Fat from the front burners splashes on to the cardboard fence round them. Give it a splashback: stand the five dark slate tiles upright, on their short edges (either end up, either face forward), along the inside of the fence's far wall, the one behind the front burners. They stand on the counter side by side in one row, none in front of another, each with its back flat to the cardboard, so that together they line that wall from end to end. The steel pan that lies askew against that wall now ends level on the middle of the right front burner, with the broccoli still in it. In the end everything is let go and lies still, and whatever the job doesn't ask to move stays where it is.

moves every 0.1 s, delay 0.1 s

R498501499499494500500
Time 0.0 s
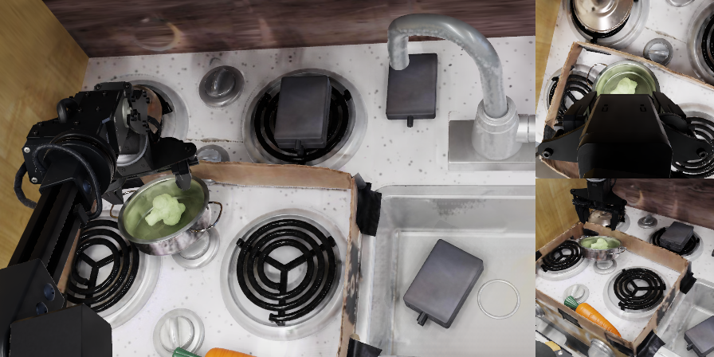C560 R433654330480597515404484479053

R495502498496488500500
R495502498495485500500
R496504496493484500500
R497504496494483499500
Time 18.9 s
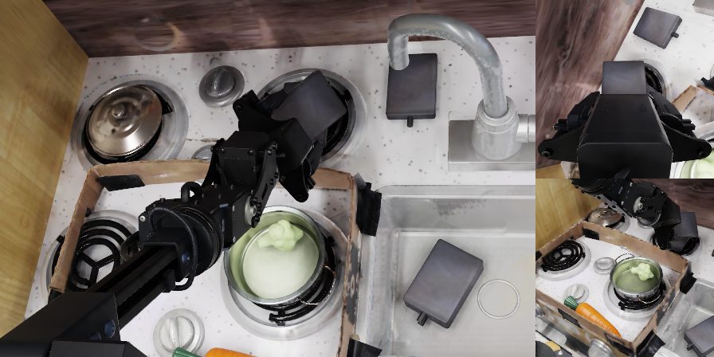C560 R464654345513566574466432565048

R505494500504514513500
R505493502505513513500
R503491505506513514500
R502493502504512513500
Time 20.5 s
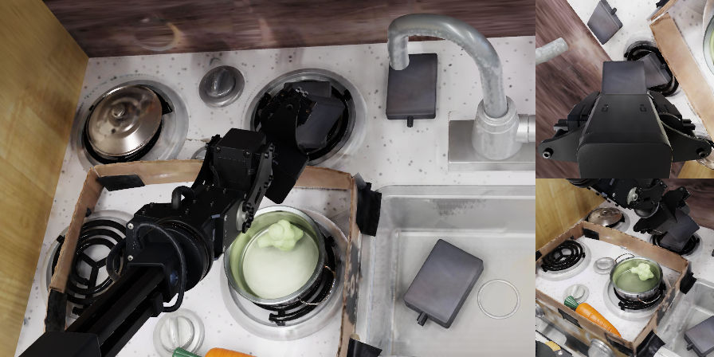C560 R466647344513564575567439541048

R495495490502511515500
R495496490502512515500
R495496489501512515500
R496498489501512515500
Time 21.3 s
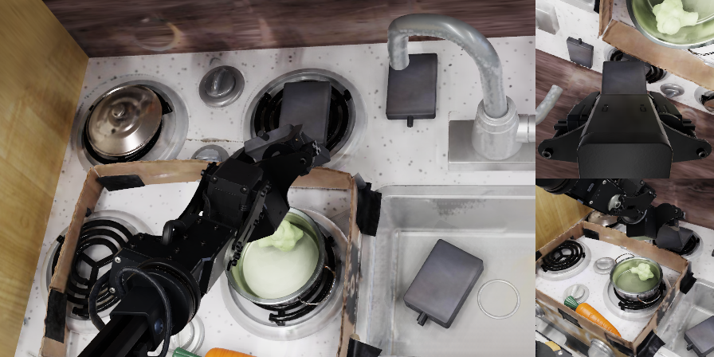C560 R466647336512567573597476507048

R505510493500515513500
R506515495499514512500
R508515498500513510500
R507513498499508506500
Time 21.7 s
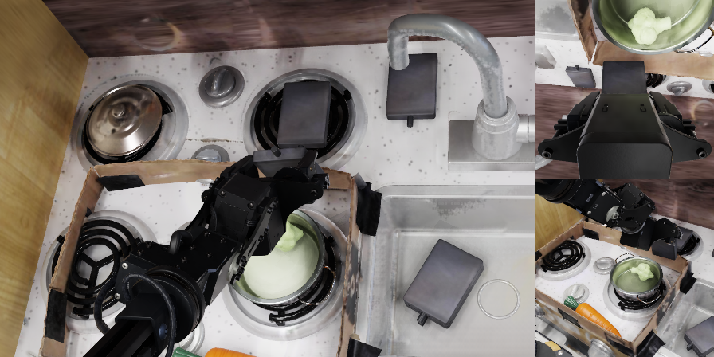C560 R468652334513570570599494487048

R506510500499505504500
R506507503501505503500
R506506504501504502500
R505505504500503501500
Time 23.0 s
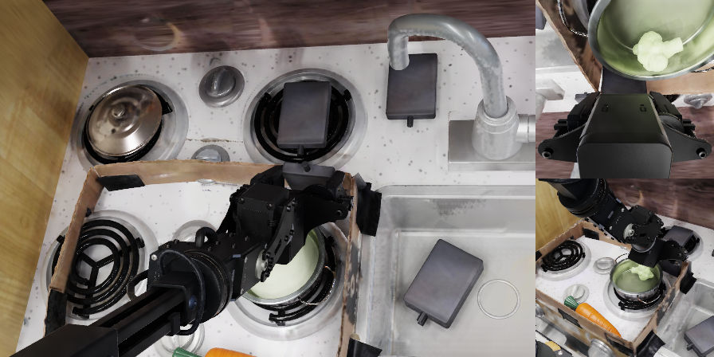C560 R471659334515573567597500478048

hold
hold
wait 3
R500502502
R502503504
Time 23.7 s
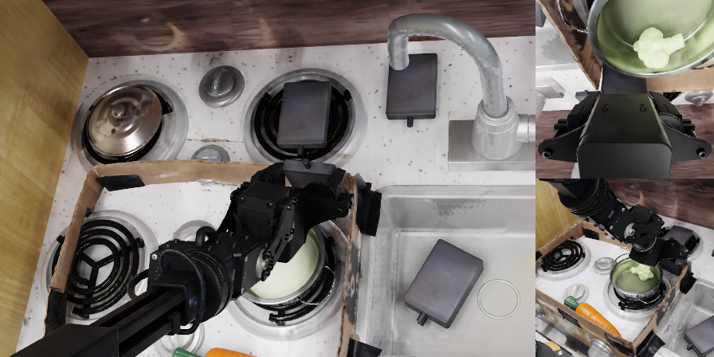C560 R471659335516572568597500477048

R502503505
R502505503
R501505502
R501506501
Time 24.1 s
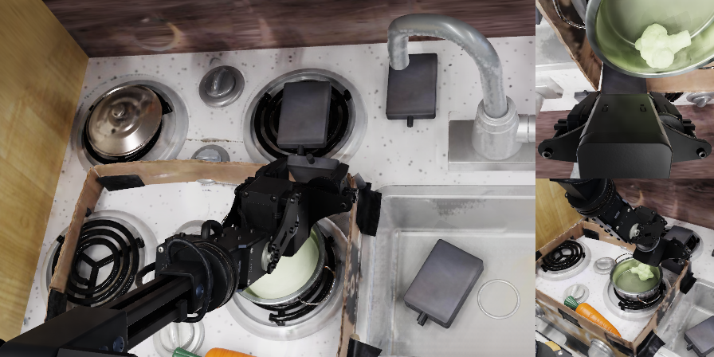C560 R472661336516572568597500477048

R501505501499501500500
R500502500
hold
hold
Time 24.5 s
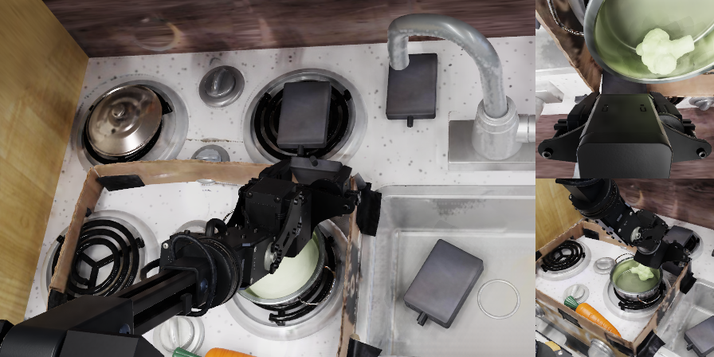C560 R472662336516572567597500476048

hold
R500500501500500499514
R500501500500500500507
R499500500500500500505
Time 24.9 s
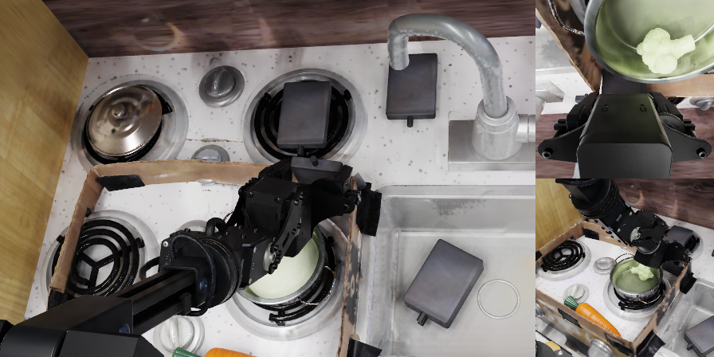C560 R473661337517572567597500476050

hold
hold
hold
R500494498
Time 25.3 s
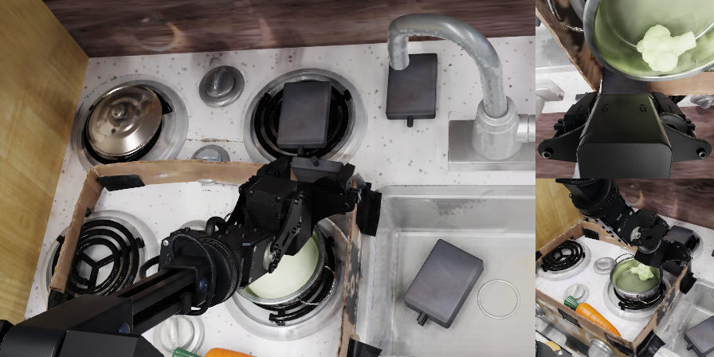C560 R473661337517572568597500476052

R500488497499500501500
R501481498
R501479498499499500500
R507482505499500501500
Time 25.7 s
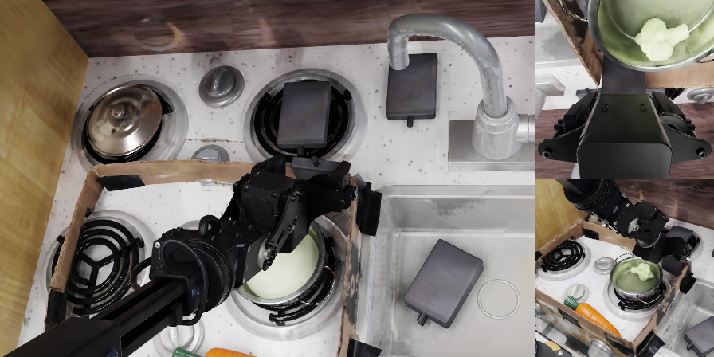C560 R472657336516573567597500477052

R512486511498501501500
R518496519497500501500
R523503524496499501500
R517506517497500502500
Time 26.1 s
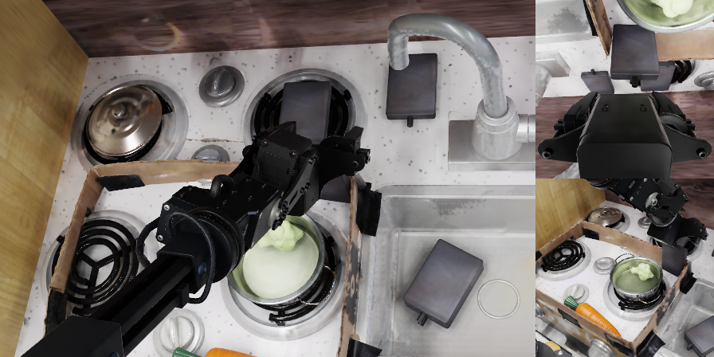C560 R479653343515575564598499478052

R517513514496499502500
R518520516494496501500
R521522517494497502500
R520521515495497502500
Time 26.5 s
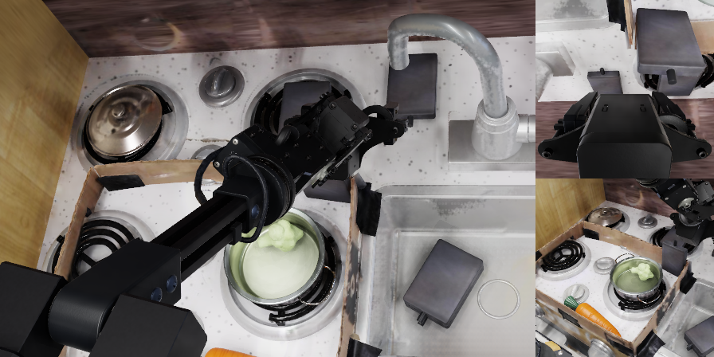C560 R486659350512580559598498483052

R517517514497498502500
R514515511498498502500
R511511509
R509509508499499502500
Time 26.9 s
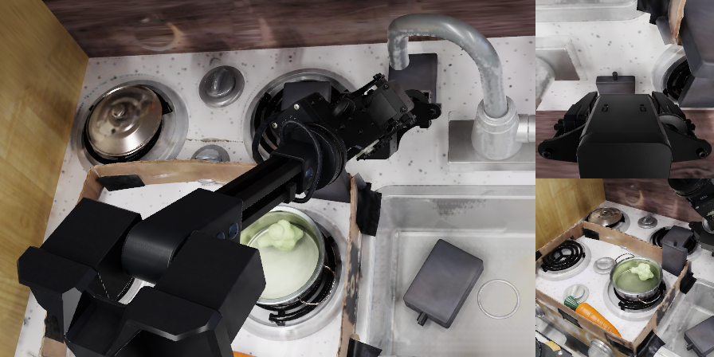C560 R491665355510581557599498486052

R506506508499498501500
R504504507
R504504506500498501500
R503504505
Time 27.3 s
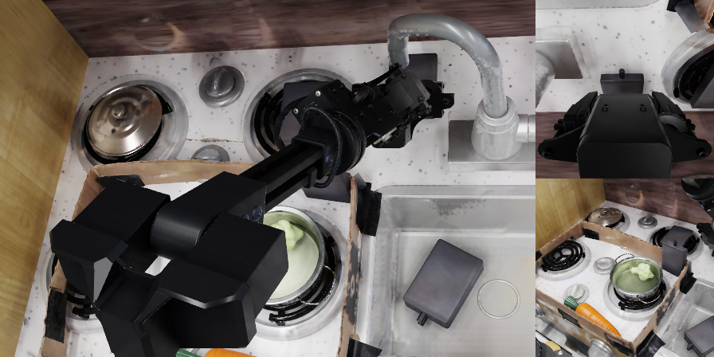C560 R493667358508582557599499487052

R503503504
R502503503
R500506501
R500504500
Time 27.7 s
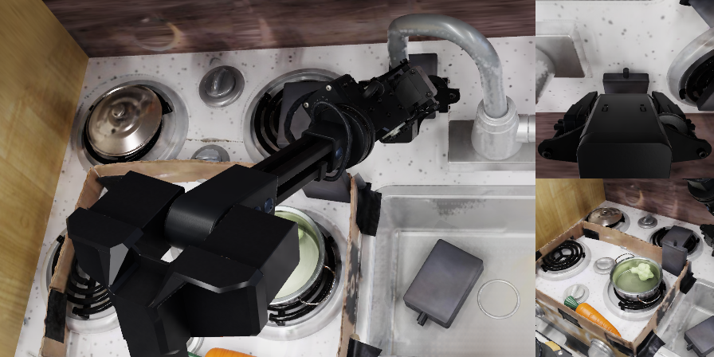C560 R494668359507582557599499488052

R500502500
hold
hold
R502504502
R503508504
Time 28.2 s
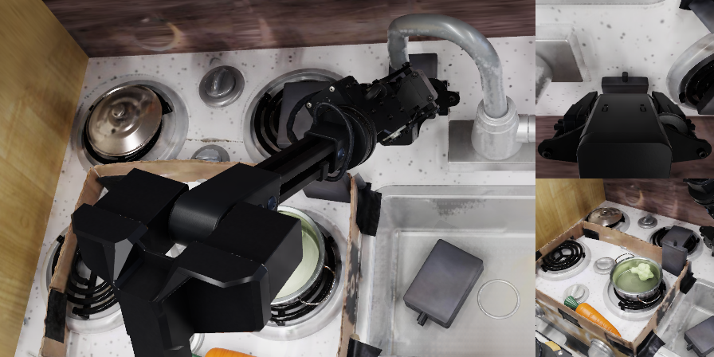C560 R494670359507582557599500489052

R502507503500501500500
R499505502500500499500
R496504502
R495503504500499500500
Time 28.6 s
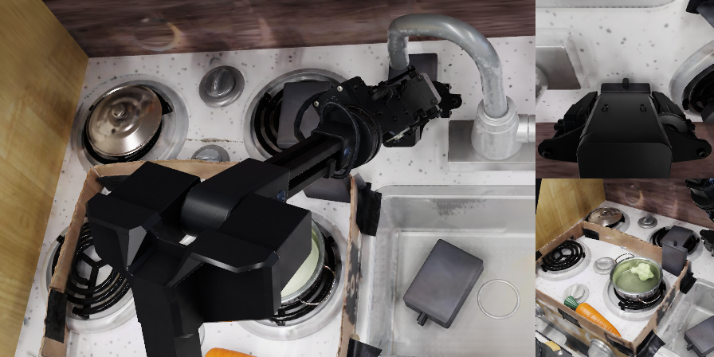C560 R494672360506582556599500489052

R494503504499498500500
R496502503
R497503502
R497502502
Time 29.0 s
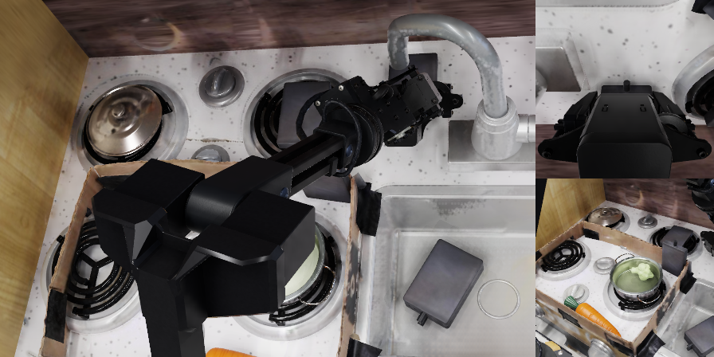C560 R495673360507583556599500489052

R498501502
R497501502500499500494
R498500501500500500494
R498500502501499500489
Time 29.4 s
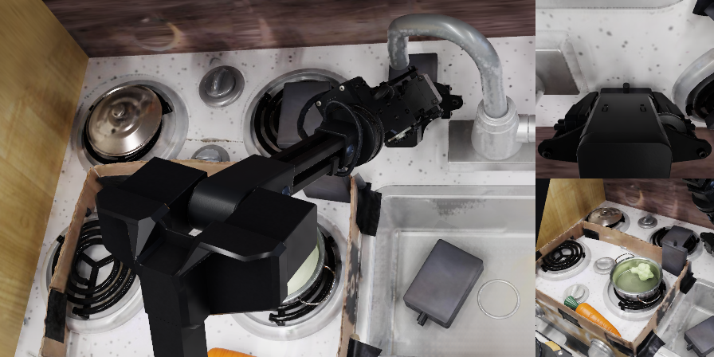C560 R494674360506583556599500489048

R498500502501499500489
R498500501500500500494
R499500501500500500494
R499500501500500500494
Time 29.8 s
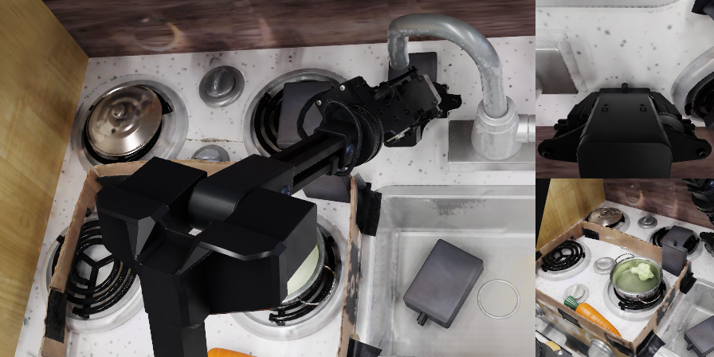C560 R494674361506583556599500489047

R499500500500500500504
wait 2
R502496496499499499500
R505491492499498498500
R505490489498493493500
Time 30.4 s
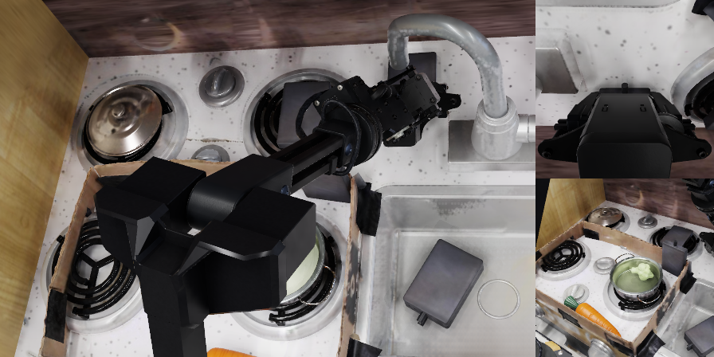C560 R494674361507583556600498490047

R506488490499488488500
R503489488498486487500
R502488487498487487500
R502486486498486486500
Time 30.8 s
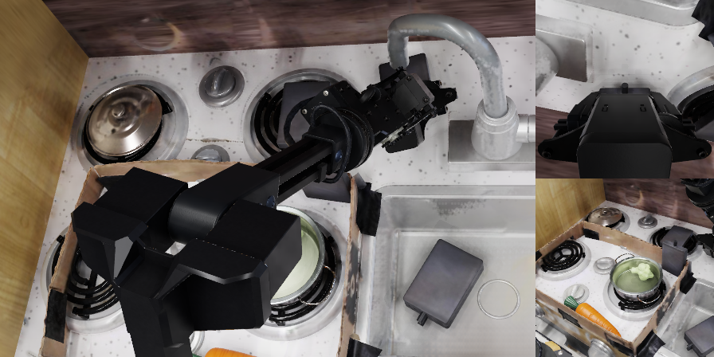C560 R493670357509584554598482512047

R503485484498487487500
R503485483498487487500
R503484482498487486500
R503484482498487487500
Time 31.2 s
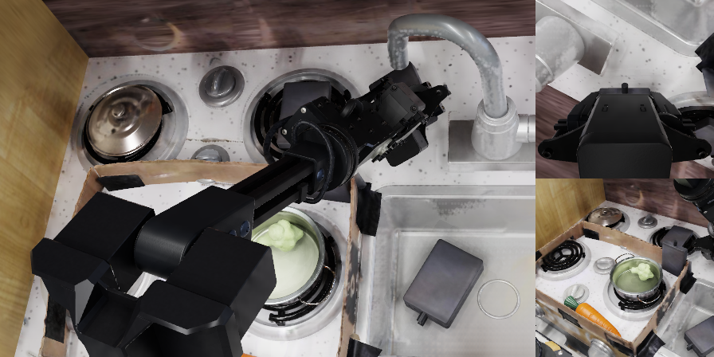C560 R492666352513584553589467530048

R502484483498487487500
R502484482498487486500
R501485483499486486500
R497486487500486487500
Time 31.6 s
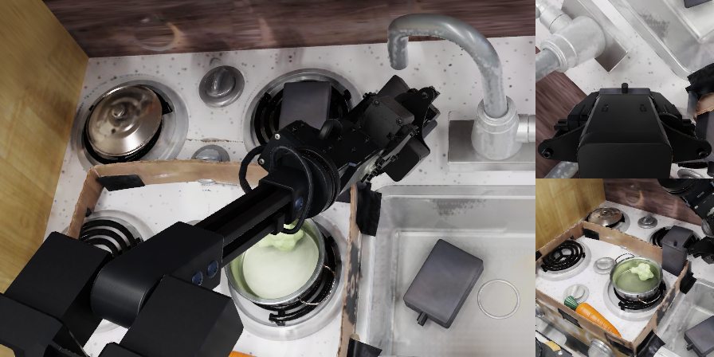C560 R491661345518583554572452550048

R493486490500487488500
R493487492500487487500
R495488492500486486500
R494488493501486486500
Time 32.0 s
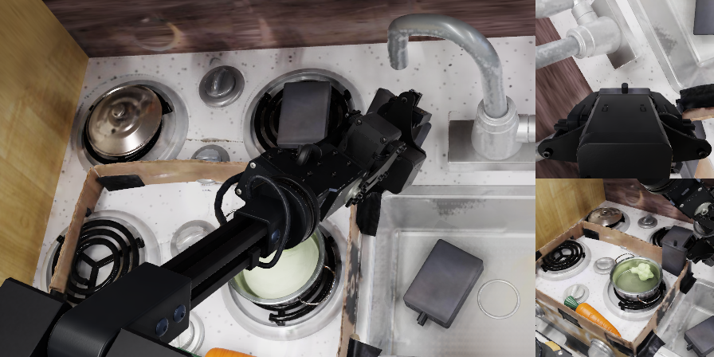C560 R490657341522580556552441562048

R492488494501486487500
R490488498502486486500
R490489500503486486500
R487490502502486486500
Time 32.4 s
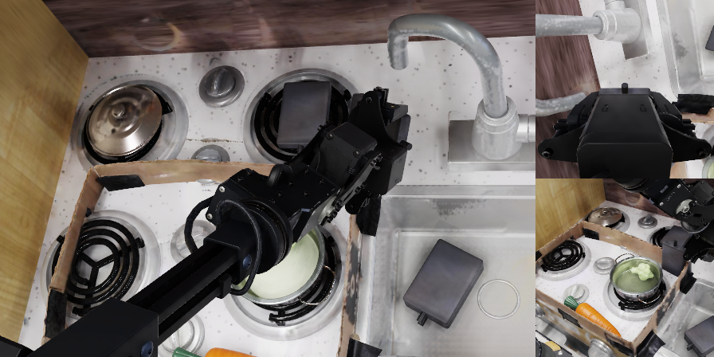C560 R485652339526573563522432570048

R486490503503486486500
R483490504503486486500
R481490504503487486500
R479490503504488486500
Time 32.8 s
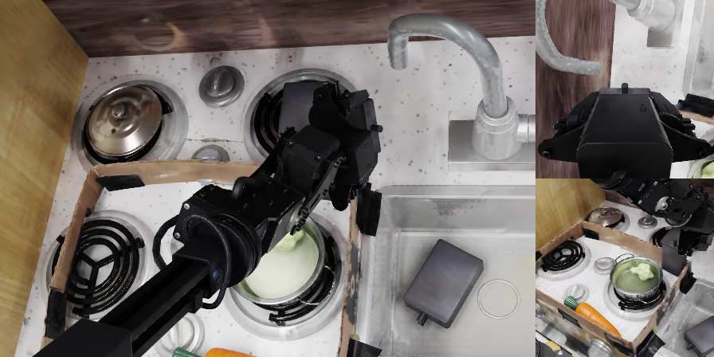C560 R478649341526566571492428569048

R478490501503488486500
R476491499502487486500
R475492497503488486500
R476494495502488485500
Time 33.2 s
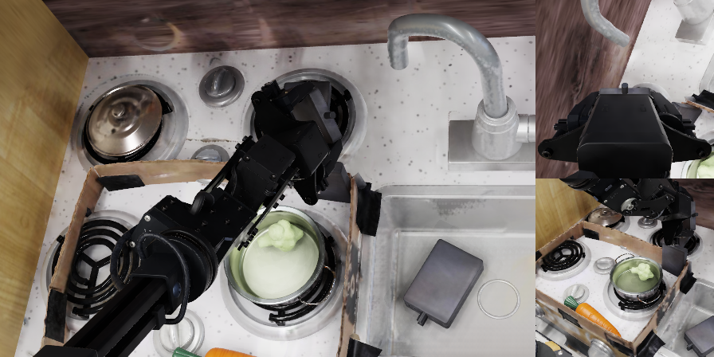C560 R469646342526557578465431563048

R475496493500487485500
R478497491500488486500
R478500490499488485500
R482501490498488485500
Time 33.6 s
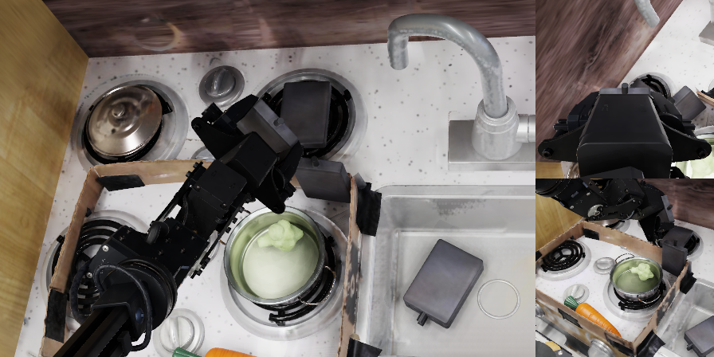C560 R461646339524553581443440556048

R483503490498488486500
R485505492497489486500
R485508493496488485500
R487509495496488485500
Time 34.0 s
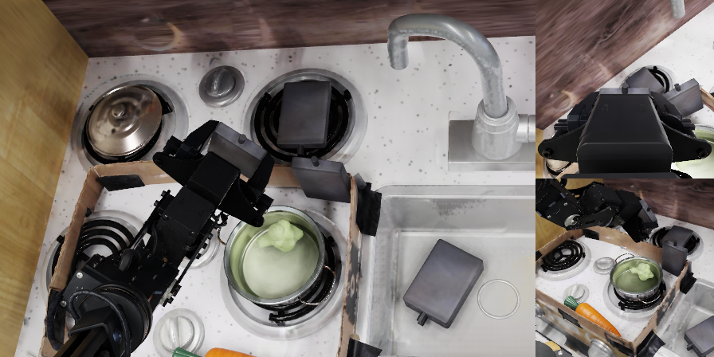C560 R453648335520551584421459545048

R488510496496488485500
R488511501496488485500
R487510505496487484500
R488513506495488486500
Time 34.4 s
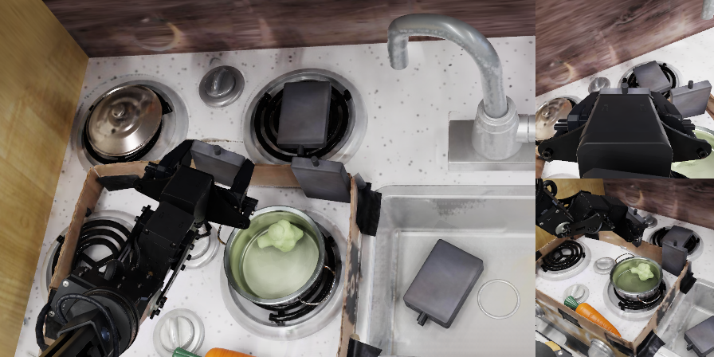C560 R449652334518553583409478534048

R490513507496490488500
R493510507498493491500
R495508505498495494500
R496506505499496495500
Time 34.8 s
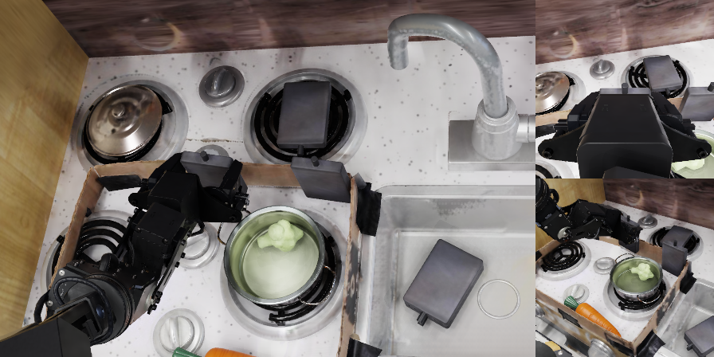C560 R445658336515555582403494522048

R497505505499497495500
R497505504499497495500
R497504504500497497500
R498505504
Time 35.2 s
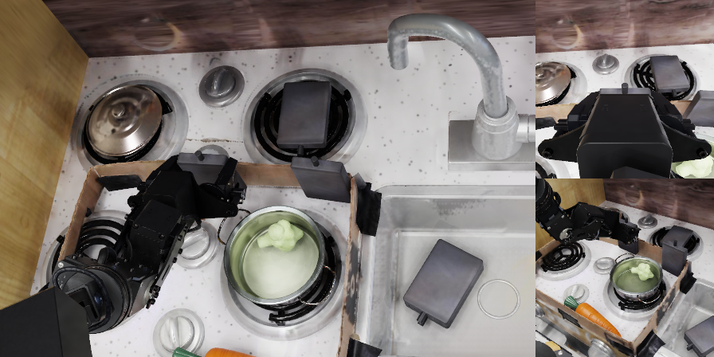C560 R444661337515556581402500518048

R500505503500500500500
R501503502
R501499502
R501498501
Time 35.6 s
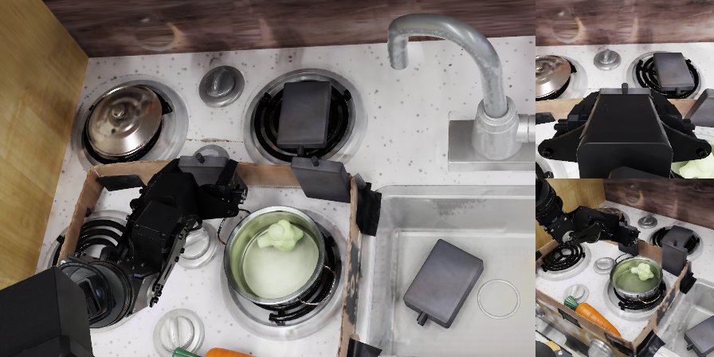C560 R444663338514557581401502516048

R501499501
R501498502
R501498502
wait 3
R500502502
R499504504
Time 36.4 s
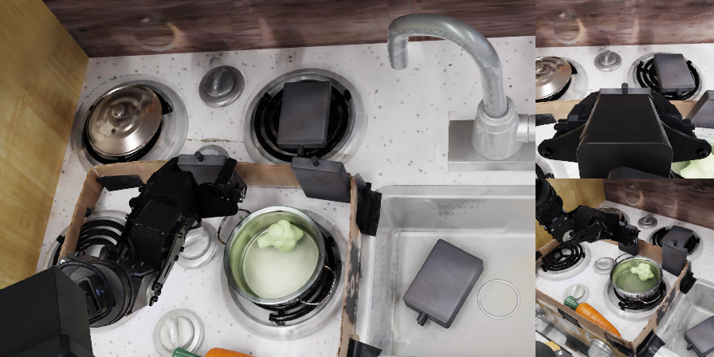C560 R444662338514556582401501516048

R499505503
R499505502501501499500
R500506502
R500507501
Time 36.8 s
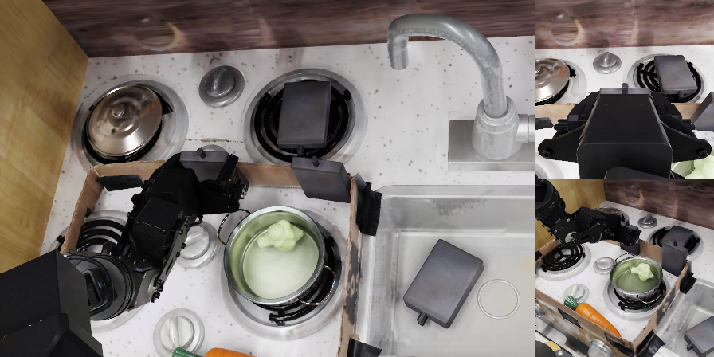C560 R444664340516555582402502518048

R499506500
R499503500
hold
hold
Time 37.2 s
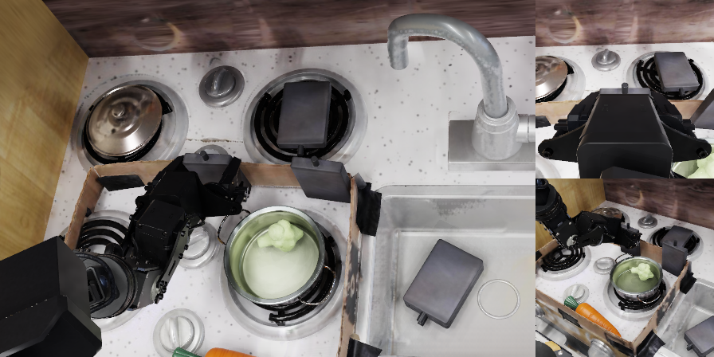C560 R444665340516555582402502518048

hold
hold
R499501500499500500514
R499501500499500500507
R499500500499499500505
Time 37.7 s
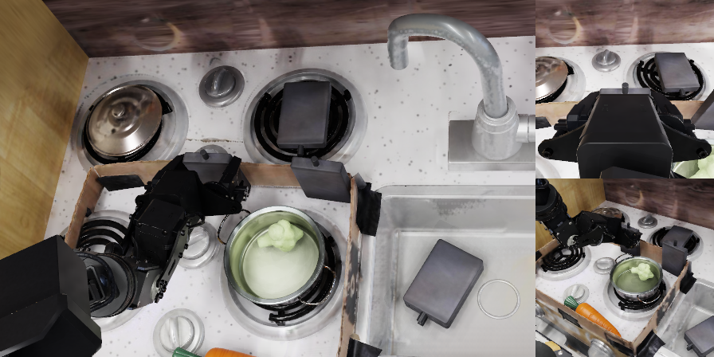C560 R444665340516554582402502518052

hold
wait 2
R505494497500501500500
R509488495500503500500
R507484496499501501500
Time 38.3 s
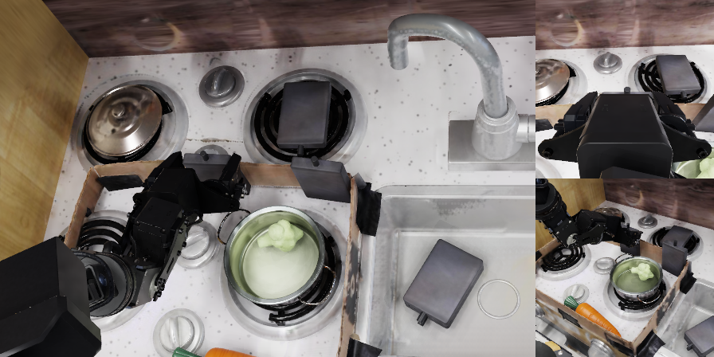C560 R444663341516553583402502518052

R502484496498499503500
R507484498495497505500
R511485501492495507500
R521486509489496507500
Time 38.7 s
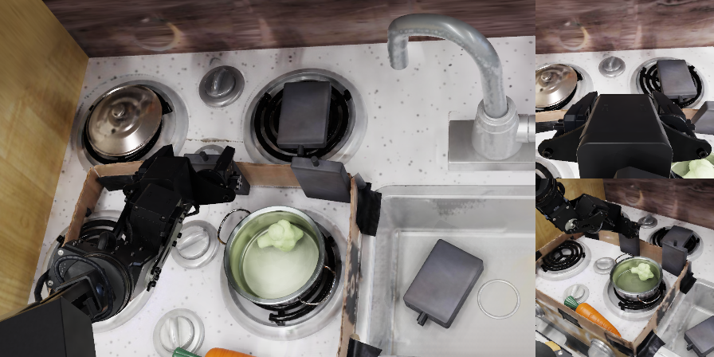C560 R444659339509560579401497513052

R527490514487497506500
R530496517485499503500
R528503516483501502500
R525511513480502500500
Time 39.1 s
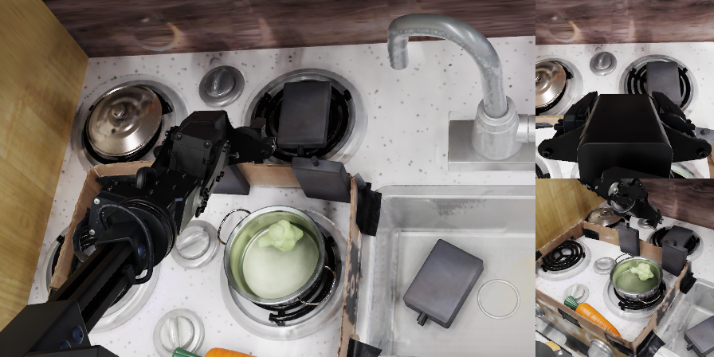C560 R453656344499578563401493508052

R522514510480501498500
R519515507482502498500
R516515504484502499500
R513513502488501499500
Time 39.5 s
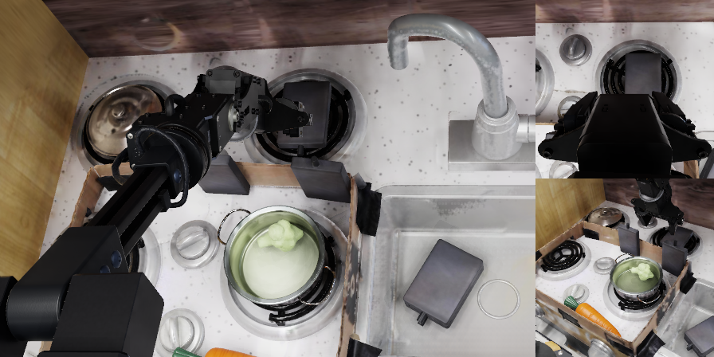C560 R459661346501590543401497510052

R511511501491501499500
R509509500492502499500
R508508500493502499500
R507507500494501499500
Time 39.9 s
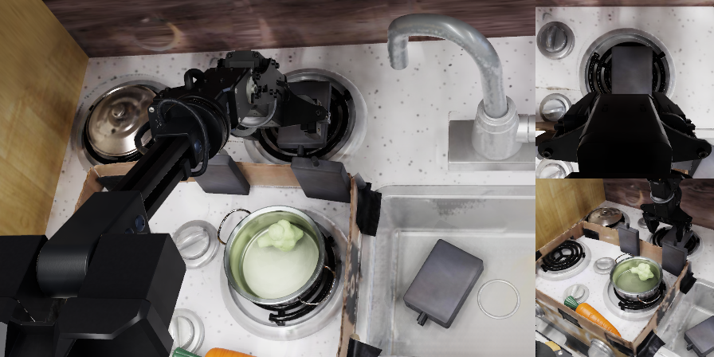C560 R462665346503595532401500511052

R507506500495501499500
R505507501
R504507502500501500500
R503504501
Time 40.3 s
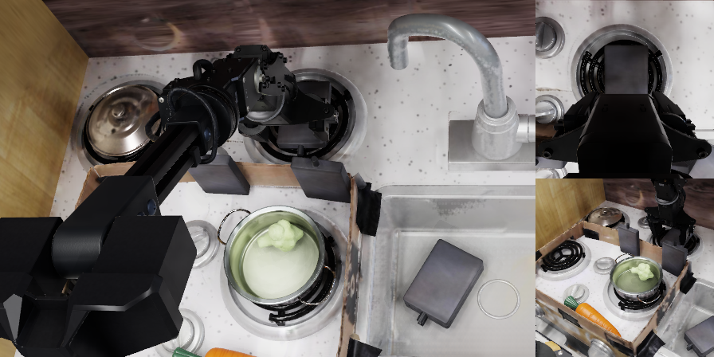C560 R464667347504596527401501511052

R503501499
R502501499
R502501499
R502501499
R502501499
R502501500
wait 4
R498504501
R495506502500498500500
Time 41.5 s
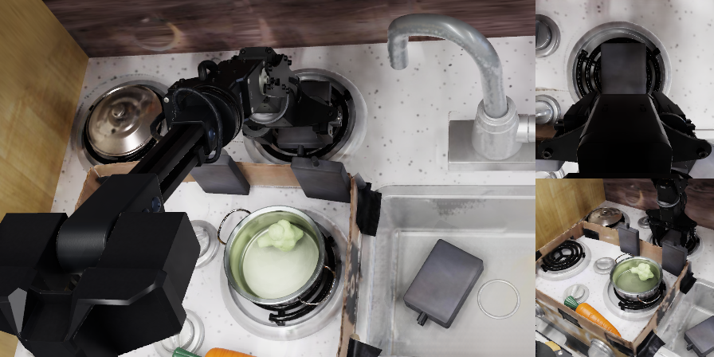C560 R465668347504596526401501512052

R494508501
R494505501
R496505501
R498506501
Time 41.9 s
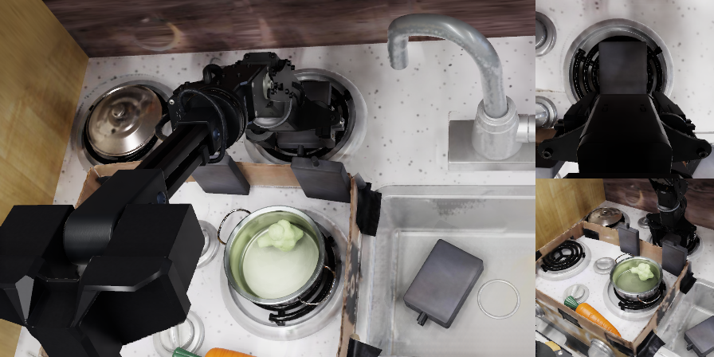C560 R465671347504597526401501512052

R498507500
R498505501
R498503500
R498502500
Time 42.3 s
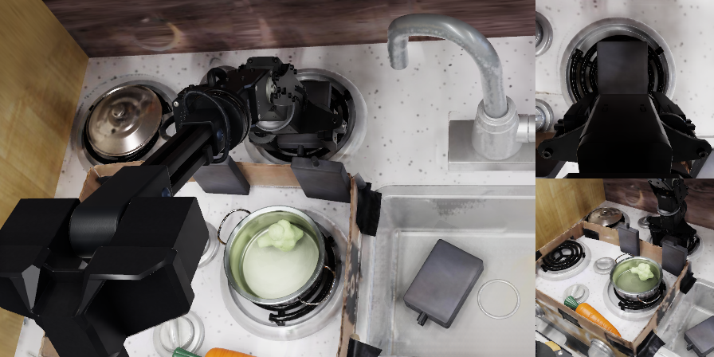C560 R465672347504597526401501512052

R498501501500499500494
R498501501500499500494
R498501500500500500489
R498500500500500500489
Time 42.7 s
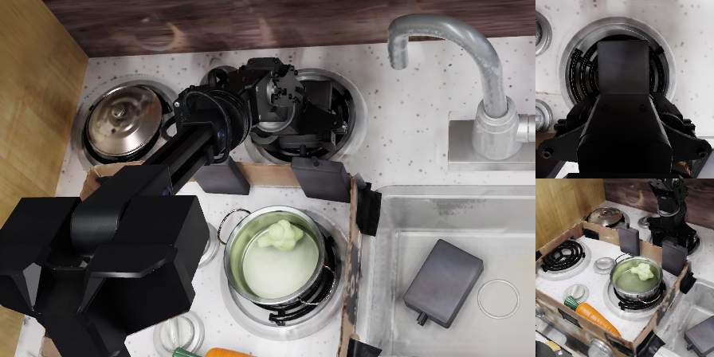C560 R465673347504597526401501512048

R498500500500499500494
R498500500500499500494
R498500500500499500494
R498499501500500500504
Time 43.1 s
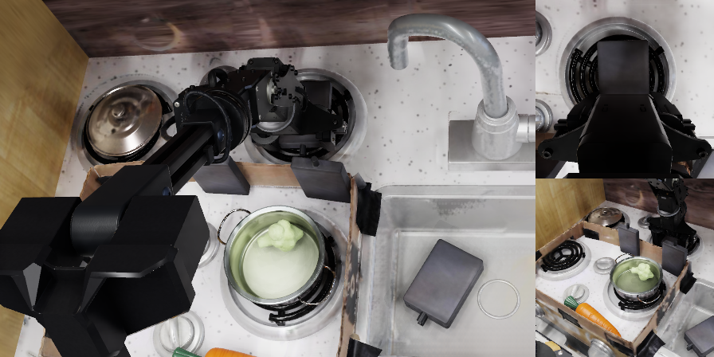C560 R465673347504597526401501512048

hold
hold
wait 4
R499493499500502501500
R496486499500503503500
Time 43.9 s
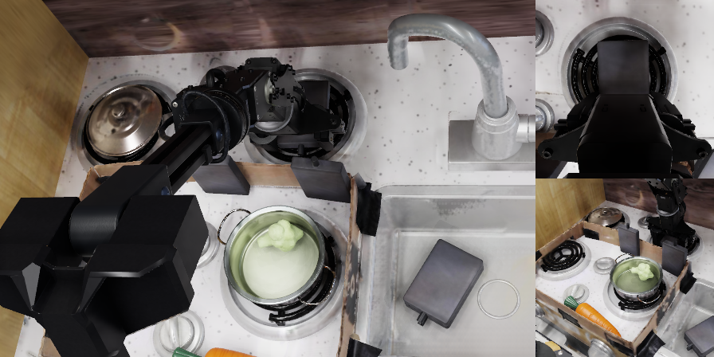C560 R464673347504597526401501513048

R490485500504508506500
R486483503507513508500
R485484503507515510500
R484485503507515510500
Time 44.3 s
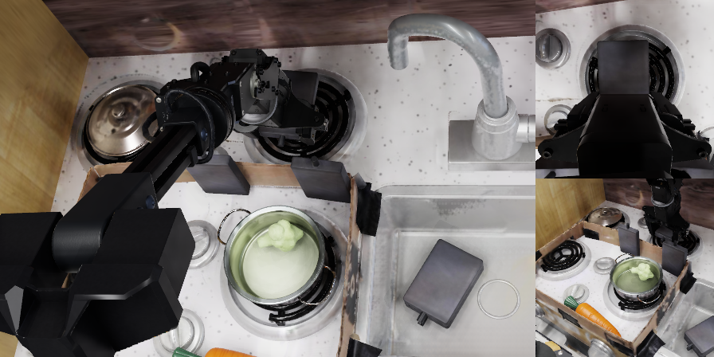C560 R460668348499596530403492525048

R485484503507515510500
R484484504508515510500
R483484504508515511500
R483485502507515511500
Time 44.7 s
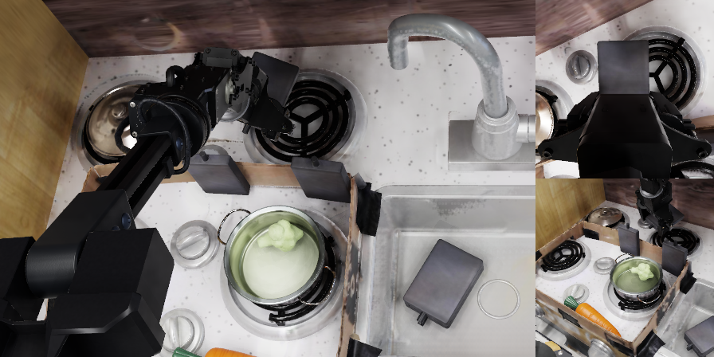C560 R452662351493592539414475544048

R484486502507515511500
R484486501507514511500
R484487501507514511500
R484488500507514511500
